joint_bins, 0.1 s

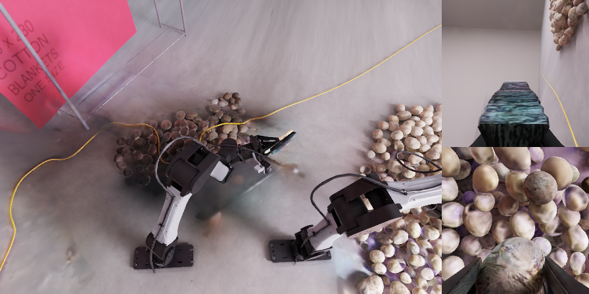R joints -81 91 88 -67 0 -20, 59 -583 202, 7 -33 -94, -87 -48 11, 45. L joints -39 128 59 80 38 81, 347 -180 157, 21 -97 15, -1 -16 -99, 23. Camera -166 25 929, 55 0 -84, -4 -100 -2

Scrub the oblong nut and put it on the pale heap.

130 135 123 138 128 119 0 123 126 120 129 116 111 0
